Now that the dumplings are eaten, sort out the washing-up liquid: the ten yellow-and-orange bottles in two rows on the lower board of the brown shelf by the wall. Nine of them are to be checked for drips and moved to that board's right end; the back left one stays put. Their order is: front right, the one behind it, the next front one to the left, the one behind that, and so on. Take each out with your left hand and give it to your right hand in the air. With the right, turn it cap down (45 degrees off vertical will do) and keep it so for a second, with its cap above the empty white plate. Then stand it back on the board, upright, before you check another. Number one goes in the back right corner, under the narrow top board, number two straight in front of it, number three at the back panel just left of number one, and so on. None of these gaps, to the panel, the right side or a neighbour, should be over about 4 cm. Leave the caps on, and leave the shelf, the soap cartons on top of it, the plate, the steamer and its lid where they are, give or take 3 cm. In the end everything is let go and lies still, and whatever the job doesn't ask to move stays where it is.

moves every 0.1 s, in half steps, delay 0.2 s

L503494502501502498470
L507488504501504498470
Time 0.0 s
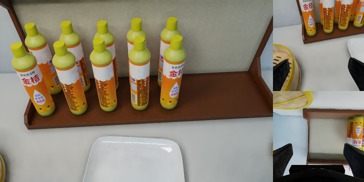C547 R580601292498529596400503497099 L436602289504538593599510492099

L527460514505512491484
L545428525510518487500
L571384545517526480500
L585358561520530475500
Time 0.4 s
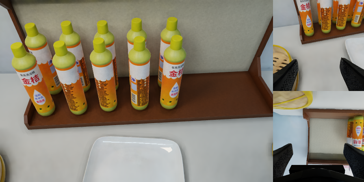C547 R580601292498529596400503497099 L439599290509537592599508487070

L596348577520528470500
L597350587521524469500
L598364597517518468500
L598378604515512467500
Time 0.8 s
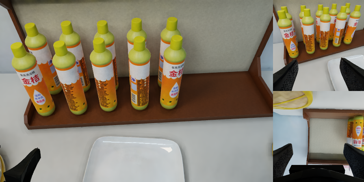C547 R580601292498529596400503497099 L453577301529526592596498471070

L600402610511506470500
L602418613509500473500
L604446614508492479500
L604468614506486483500
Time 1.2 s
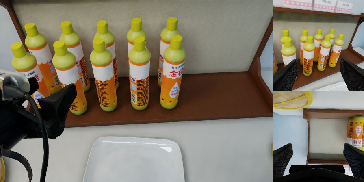C547 R580601292498529596400503497099 L473559321539515591591483463070

L606500607503482488500
L610524600500482493500
L611548586498478499500
L611570575496476502500
